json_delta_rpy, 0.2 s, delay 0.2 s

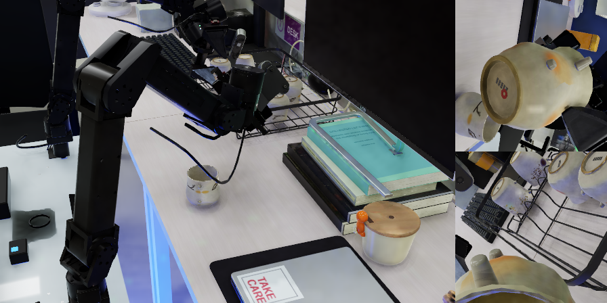R 391 18 178, 39 90 -21, 51 -40 -76, 61. L 372 128 198, 12 -91 -40, 14 -38 91, 87. Camera -10 -1026 674, 29 82 -50, 94 -33 0

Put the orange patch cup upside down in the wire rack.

{"right": {"position": {"x": 2.2, "y": -0.9, "z": 3.2}, "rotation": {"roll": 7.0, "pitch": -0.3, "yaw": 0.1}, "grip": 0.53}, "left": {"position": {"x": -0.2, "y": -5.0, "z": 0.0}, "rotation": {"roll": -5.6, "pitch": 5.0, "yaw": 2.4}, "grip": 1.00}}
